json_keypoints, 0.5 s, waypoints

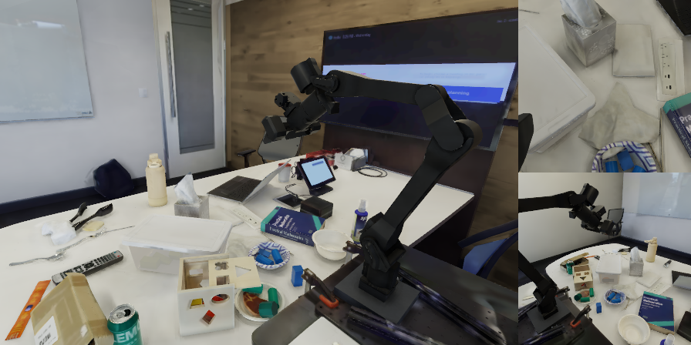R 349 -9 471, 76 -2 -65, -2 -100 1, 86. Camera -179 566 636, 68 -65 -33, -68 -73 4
{"arm": {"points": [257.9, -6.0, 548.6, 350.1, 44.3, 469.9, 348.2, -61.6, 471.3]}}

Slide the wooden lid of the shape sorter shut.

{"arm": {"points": [272.3, 9.3, 490.0, 339.5, 74.1, 397.9, 364.9, -28.5, 405.2]}}
